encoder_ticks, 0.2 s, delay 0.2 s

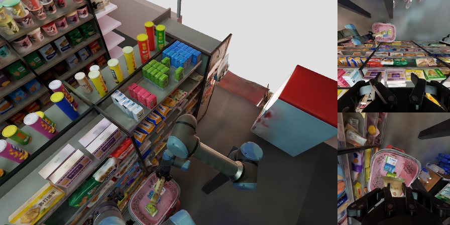R joints 107 -24 118 -185 -66 -90, 365 67 -399, -12 39 -91, -95 -31 0, 38. L joints 72 -126 111 -104 -81 -16, 382 358 314, 48 1 -88, -1 100 0, 88. Camera 159 252 1055, 33 -41 -85, -78 -62 0
3267,1772,3395,-53,1296,1024,38,2867,619,3311,870,1122,1867,88

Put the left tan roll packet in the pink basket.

3381,1898,3222,-29,1296,1080,15,2867,619,3311,870,1122,1867,88
